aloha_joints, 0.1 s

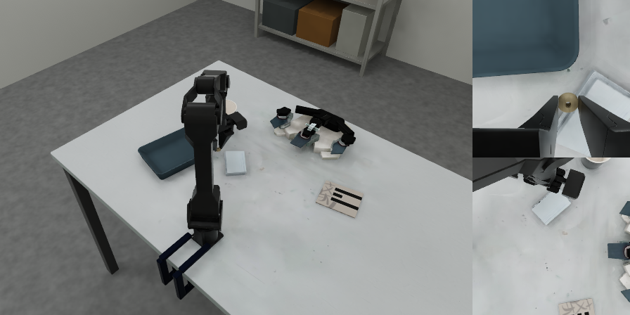R joints 38 97 67 -60 0 -37, 231 182 60, 0 1 -100, 96 -26 0, 15. Camera -400 -459 878, 54 48 -69, 67 -74 0
[0.665, 1.687, 1.169, -1.045, -0.005, -0.640, 0.17]

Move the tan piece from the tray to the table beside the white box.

[0.430, 1.643, 1.094, -1.021, 0.002, -0.841, 0.12]
